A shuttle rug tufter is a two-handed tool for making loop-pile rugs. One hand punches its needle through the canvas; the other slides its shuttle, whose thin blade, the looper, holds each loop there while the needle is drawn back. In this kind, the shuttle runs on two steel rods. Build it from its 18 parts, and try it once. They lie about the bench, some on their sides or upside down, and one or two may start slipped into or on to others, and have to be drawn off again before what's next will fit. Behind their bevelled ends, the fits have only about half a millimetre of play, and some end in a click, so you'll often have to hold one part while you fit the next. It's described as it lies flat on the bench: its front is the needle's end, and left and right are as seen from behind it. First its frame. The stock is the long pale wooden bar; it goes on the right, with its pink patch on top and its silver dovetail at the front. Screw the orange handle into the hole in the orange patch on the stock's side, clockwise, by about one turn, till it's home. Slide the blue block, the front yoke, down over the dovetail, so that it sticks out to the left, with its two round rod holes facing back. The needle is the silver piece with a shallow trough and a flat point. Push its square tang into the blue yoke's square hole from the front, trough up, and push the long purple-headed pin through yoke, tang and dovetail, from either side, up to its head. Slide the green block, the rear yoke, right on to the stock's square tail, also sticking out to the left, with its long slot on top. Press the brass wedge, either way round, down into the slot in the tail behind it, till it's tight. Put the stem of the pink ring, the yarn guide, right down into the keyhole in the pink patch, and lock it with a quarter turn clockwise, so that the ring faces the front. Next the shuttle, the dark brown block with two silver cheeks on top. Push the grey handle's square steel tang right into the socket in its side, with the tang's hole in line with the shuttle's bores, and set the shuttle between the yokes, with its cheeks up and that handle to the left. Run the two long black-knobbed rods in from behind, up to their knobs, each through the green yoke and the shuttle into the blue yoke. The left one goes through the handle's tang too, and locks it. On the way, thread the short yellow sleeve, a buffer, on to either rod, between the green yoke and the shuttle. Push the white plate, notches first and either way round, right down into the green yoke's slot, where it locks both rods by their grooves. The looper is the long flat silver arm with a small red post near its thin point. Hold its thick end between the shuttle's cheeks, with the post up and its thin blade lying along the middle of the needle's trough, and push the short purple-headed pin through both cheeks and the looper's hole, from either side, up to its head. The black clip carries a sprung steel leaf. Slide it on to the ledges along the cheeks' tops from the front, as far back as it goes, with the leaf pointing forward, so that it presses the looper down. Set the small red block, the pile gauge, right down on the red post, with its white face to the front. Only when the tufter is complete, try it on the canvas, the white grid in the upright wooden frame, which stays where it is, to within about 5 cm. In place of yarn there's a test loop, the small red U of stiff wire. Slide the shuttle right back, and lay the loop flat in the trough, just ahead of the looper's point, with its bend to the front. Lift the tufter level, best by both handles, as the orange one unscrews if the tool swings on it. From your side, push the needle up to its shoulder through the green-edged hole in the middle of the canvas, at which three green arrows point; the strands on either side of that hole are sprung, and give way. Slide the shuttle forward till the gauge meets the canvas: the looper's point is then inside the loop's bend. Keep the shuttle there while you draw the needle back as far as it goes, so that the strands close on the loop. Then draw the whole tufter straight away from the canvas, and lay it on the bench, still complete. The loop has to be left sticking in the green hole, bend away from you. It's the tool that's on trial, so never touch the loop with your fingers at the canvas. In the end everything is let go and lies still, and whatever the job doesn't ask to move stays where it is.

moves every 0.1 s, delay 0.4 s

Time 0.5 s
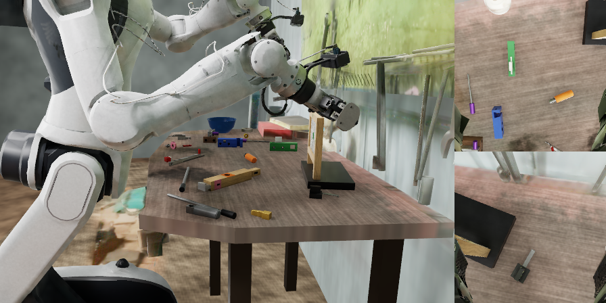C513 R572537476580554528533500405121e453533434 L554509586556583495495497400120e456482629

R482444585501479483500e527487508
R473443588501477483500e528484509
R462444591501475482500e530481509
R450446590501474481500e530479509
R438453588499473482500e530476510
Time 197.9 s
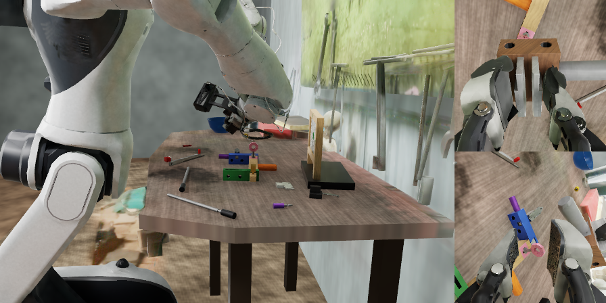C513 R502548519463539584545428553027e488475414 L522542544507595470407496463025e471419577

R481512466476518531500 L458494489507510503490
R484511467476519530500 L450492487508513503490
R486511467476520529506 L455495485510517503490
R488512467476521528506 L465500486512519502490
R490512466476522528505 L487514487511518500490
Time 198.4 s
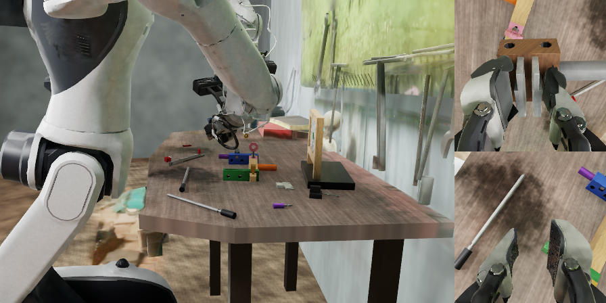C513 R493554502461552576586493550027e482470405 L515541543504597474405496468025e469417575

R492513466475523527500 L503527490510516499490e519522485
R497513467474524525500e511471518 L513541494506510499490e531536496
R499513467474524525500 L514548493502506500490
R502513466474526524500 L512549497502503500490
R505514465474527522500 L512547499501502500490e526544504
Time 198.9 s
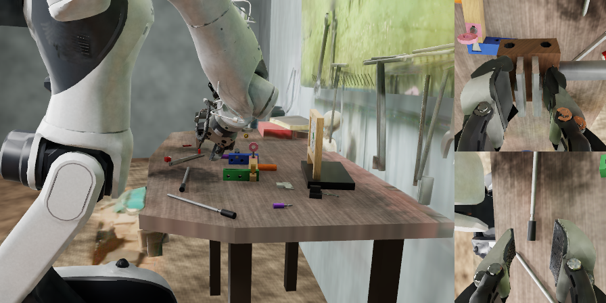C513 R489560486460562567585553502033e481461404 L501543537497600493400497496025e465414563

R506514466475528521505e505493509 L508539499501502500490e521538511
R509514467475529521505e504499506 L505531498
R511513468475530520505 L502516496
R512513468475530518500 L501506499
R512513470477529516500 Le503505512
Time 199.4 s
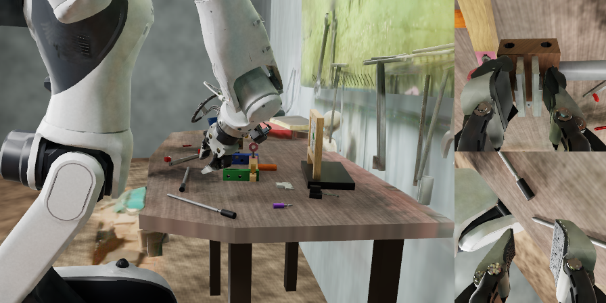C513 R491566471460573556542568440034e485450413 L508565536499600499400499505025e478432562

R513513471478528515500 Le504506515
R512512474481525512500 L499500497
R511511477483523510500
R508510480485520509500
R508509481486517507500
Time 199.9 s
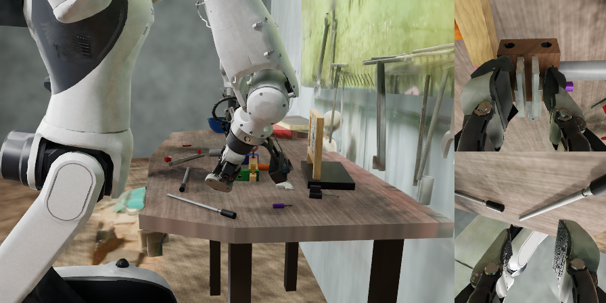C513 R498572456462581544478538410039e487450416 L509570536499600500400499505025e481439565

R506508484489513505500e500506498 Le502504511
R504507486491511504500e500506497 Le503505512
R501504493495506502500
R499503496
R498502498
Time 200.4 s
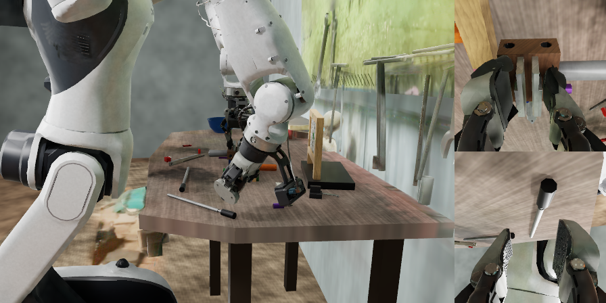C513 R504576447463586535441508419039e489453419 L509570536498600499400498506025e482440566

R498502498
R497502498
R497502498
R497501498
R498501499
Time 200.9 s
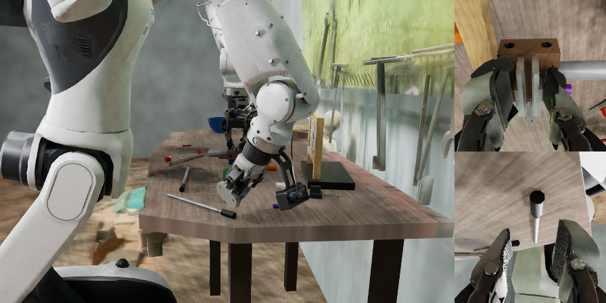C513 R505577444463587533435502424039e489454418 L509570535498600499400498505025e482441569

R499501499
hold
R499505499500500500495
R499510499500500501495
R500508500
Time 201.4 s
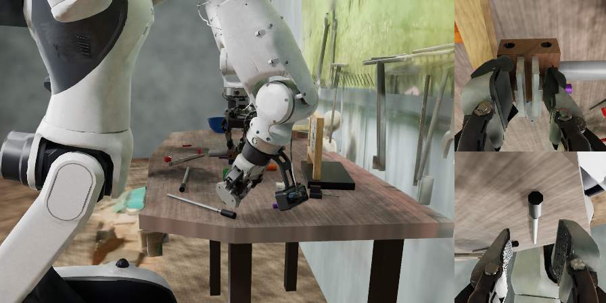C513 R505577444463587532436501424039e490454418 L509570535498600499400498505025e482441569

R501507502501500500493
R502507502501500499493
R501508502
R502507502
R502504502
R502504502501500500494
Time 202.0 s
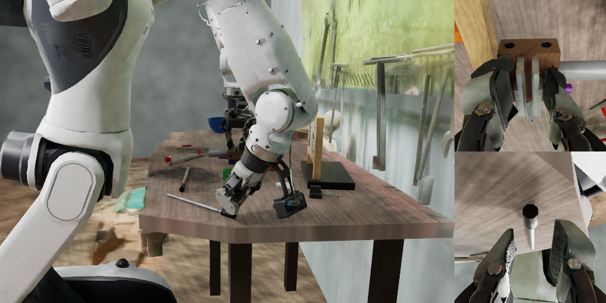C513 R504581443462587532436500423032e490457419 L509570535498600499400498505025e482441569

R502506502501500500494
R501505502
R501502502500500499476
R502499502500500499476
R502499503501500500487
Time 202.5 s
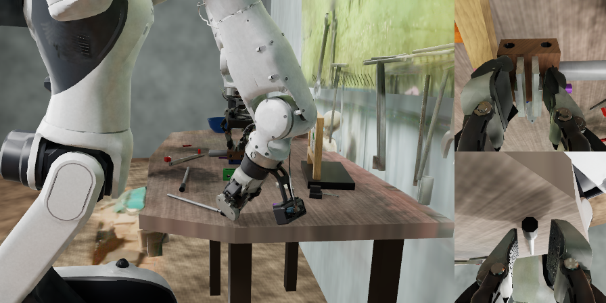C513 R504584443462587532436500423026e491459419 L509570535498600499400498505025e482441569

R502499502501500500487
R502499502501500500487
R501499502
hold
hold
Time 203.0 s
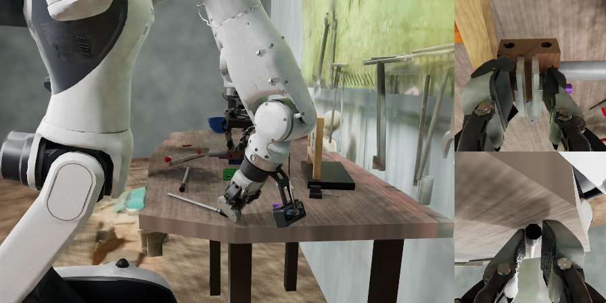C513 R504585443462587532436500423014e491460419 L509570535498600499400498505025e482441569

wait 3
R500489500 L499505502
R500478500 L499509504
R502484504500514500490 L499512504
R503495509500528500490 L500513503
R501500511501534501490 L500513502
R502499515501536501490 L499513501
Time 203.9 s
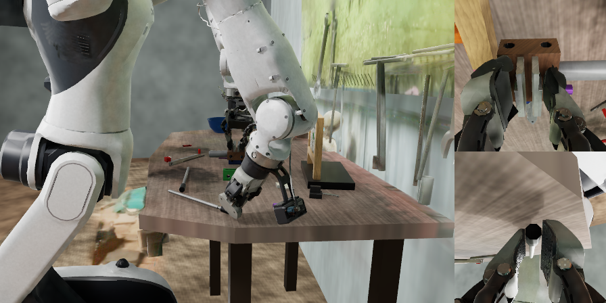C513 R505582444462587533436501423014e490459418 L509571536499600499400499506025e483442569

R502500515501536501490 L499510500
R501499515502534502490e474505470 L499509500e503510505
R501502512502527501490e479508476 L500505500e502507506
R502505511502522500490 L499502499
R500507507501513501490
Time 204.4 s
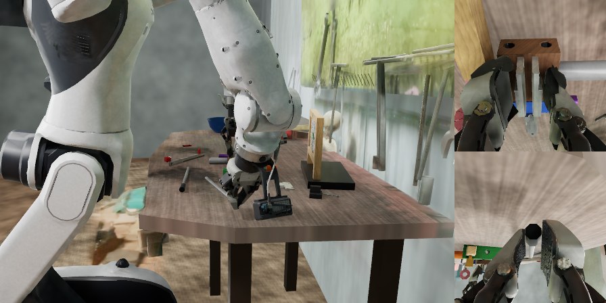C513 R507580450484587547406501466014e483456408 L509577537498600499400499505025e484446569

R496509504501506501490
R498506501
R498503500
hold
hold
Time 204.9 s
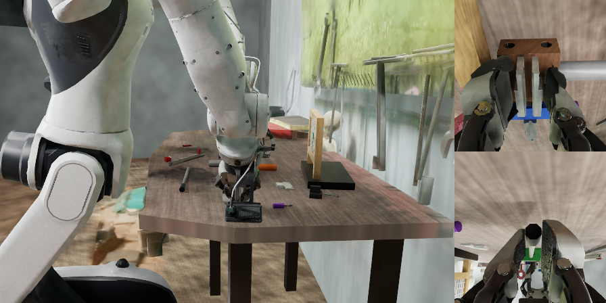C513 R509582454503586552400500504014e476458400 L509579537498600499400498505025e484448570

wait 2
R500501502
R499501504
R499501506499499500490
R499500509
R499500508
R498500506
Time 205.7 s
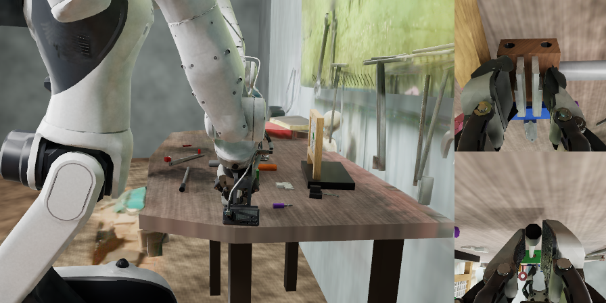C513 R508584455504586552400500506014e476460400 L509579537498600499400498505025e484448570

R498500506
R499499505
R499499503
R499499502
R499500502
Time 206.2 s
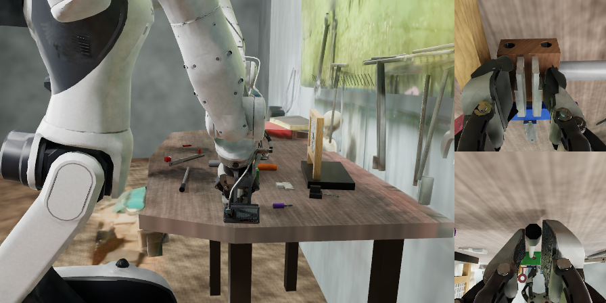C513 R509584457503586551400501506014e477460401 L509579537498600499400498505025e484448570

R498500502
R499499502
hold
hold
hold
R500500498
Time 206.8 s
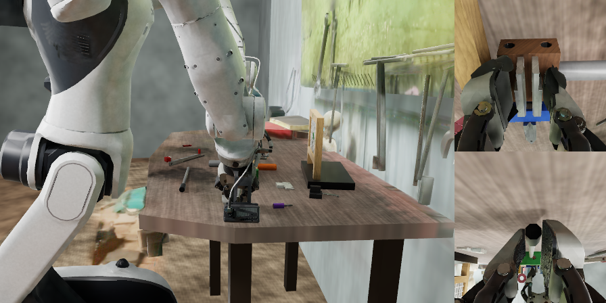C513 R508584458503586551400500505014e478460401 L509579537498600499400498505025e484448570

R499500495
R499500493
R499501491
R500501493
R500502495
R500502496
R500501496
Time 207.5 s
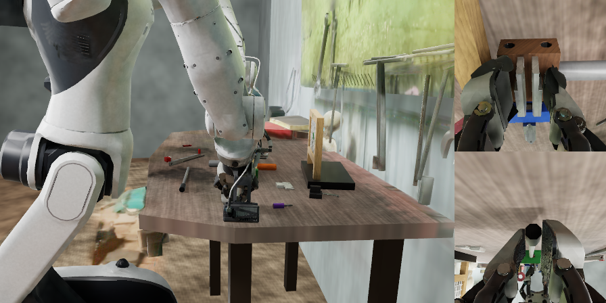C513 R508583457503586551400500505014e477460401 L509579537498600499400498505025e484448570

R500501497
R500502497
R500501497
R500501498
hold
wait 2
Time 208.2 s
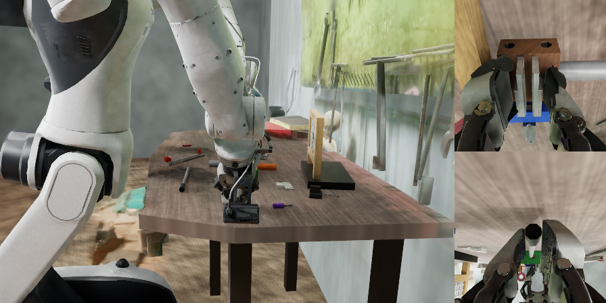C513 R508583456503586551400500505014e477459400 L509579537498600499400498505025e484448571

R499500502 L500500501
R498500503 L500499503
R498499505 L500499505500501500490
R498499507 L500499505
R499499508 L500500504
R500499509
R500500508
R500499507
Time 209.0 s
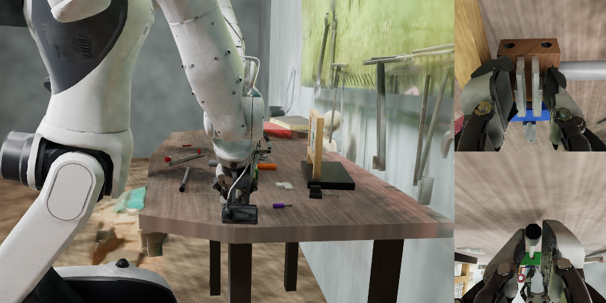C513 R507584456503586551400500505014e477460400 L509579538498600499400499506025e484448571

R500499505
R501499504
R501499502
R500499502
hold
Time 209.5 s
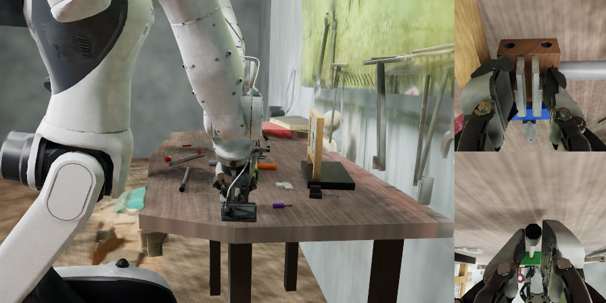C513 R507584459503586551400500505014e478460401 L509579538498600499400499506025e484448571

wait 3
R501500507
R501500513
R500500521
R500500525
R500500527
R500501525
R500501517
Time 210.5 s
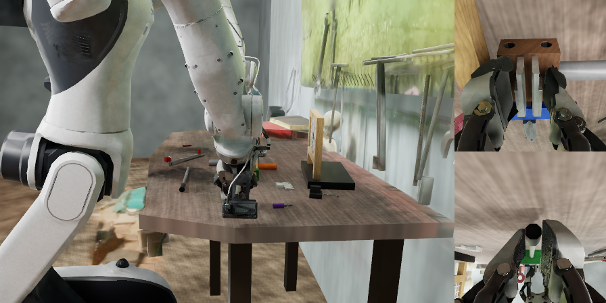C513 R508583463503586551400501506014e479460403 L509579538498600499400498506025e484448571

R499501514
R500501513
R500500513
R500500511
R499501507e500505499
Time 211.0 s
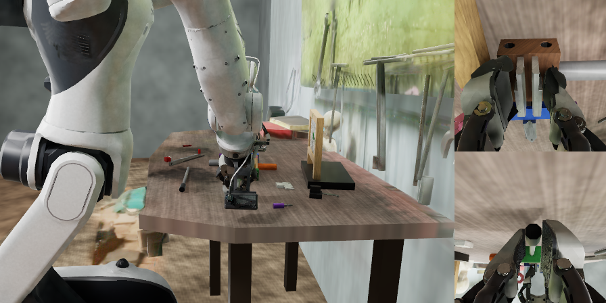C513 R509583474503586551400501505014e484461408 L509579538498600499400498506025e484448571

R499501506e499506498
R499501506
R499500507
R500500508
R500500506
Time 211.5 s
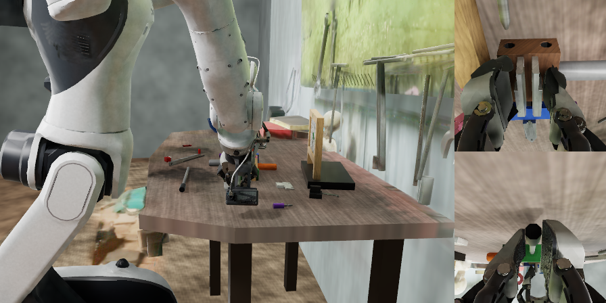C513 R509583479503586551400501505014e486462410 L509579538498600499400498506025e484448571

R499501503
Re498504497
hold
hold
hold
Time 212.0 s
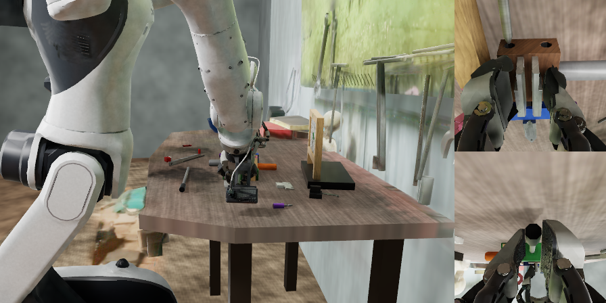C513 R509583482503586551400500505014e486463411 L509579538498600499400498506025e484448571

hold
R500500500
R500500502 L500500501500501499490
R500500505
R501499507
R501499505
R501500506e499505498
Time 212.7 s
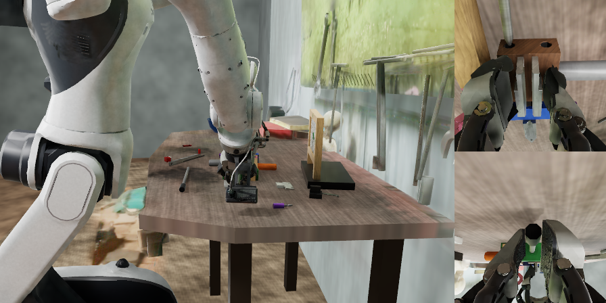C513 R509583482503586551400500505014e486464410 L509579538499600499400499507025e484448571

R501500507e499506498
R501500507
R502499506
R502499506
R502499505
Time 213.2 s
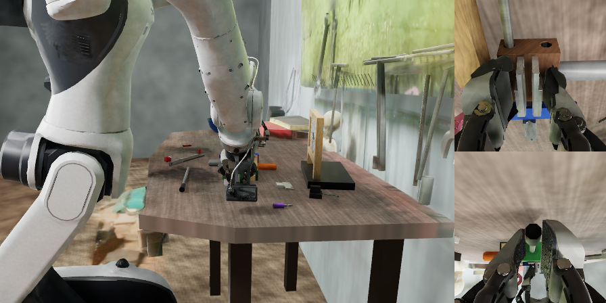C513 R509583485503586551400500505014e486465411 L509579539499600499400499507025e484448571

R501500503
hold
hold
hold
hold
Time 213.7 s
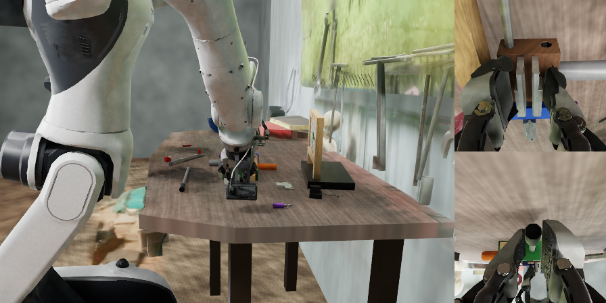C513 R509583487503586551400500505014e487466411 L509579539499600499400499507025e484448571

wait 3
R500500502
R500500504
R500500509
R501499513
R501499516e502508503
R501500518e502510503
R501500519
R501500518
R500500511
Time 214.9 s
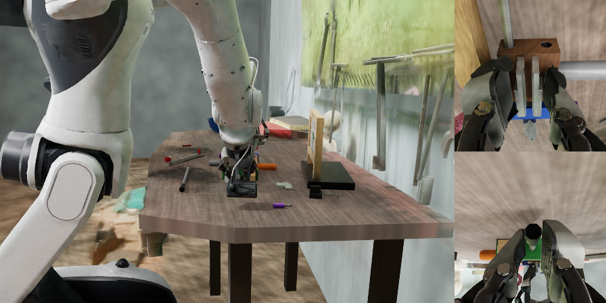C513 R510583491503586551400500505014e488466414 L509579539499600499400499507025e484448571

R500500509e499508499
R500500509e498510498
R500499508
R500500506
R501500507
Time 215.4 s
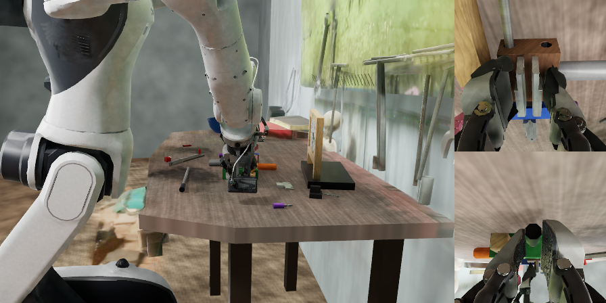C513 R510583499503586551400501505014e490470416 L509579539499600499400499507025e484448571

R500500508
R500499507e498509497
R500499507e497511496
R500500504
hold
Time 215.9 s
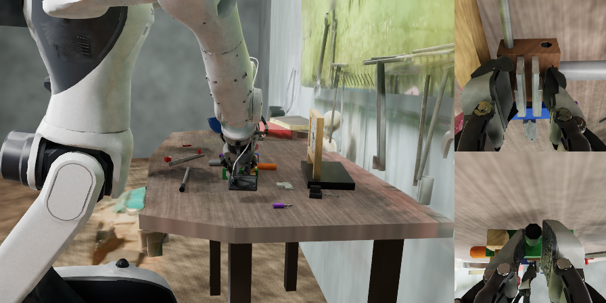C513 R510583502503586551400500505014e490472417 L509579539499600499400499507025e484448571

hold
hold
R500500500500500500514 L500500500500500500514
R499500500500500500510 L500500500500500500510
R499500500500500500508 L500500500500500500508
